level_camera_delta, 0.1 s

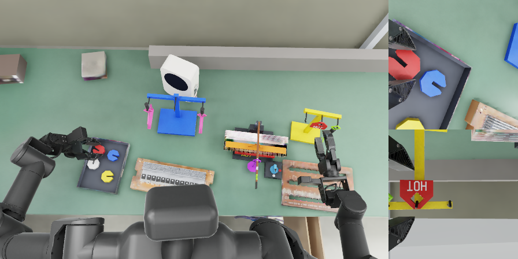R 517 1097 438, -6 0 100, 0 -100 0, 72. L -400 1242 417, 53 83 18, 30 1 -95, 48. Camera 1278, 1 92 38, 100 -1 0

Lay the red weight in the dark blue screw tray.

R500500500500500500501 L498513499500500500462
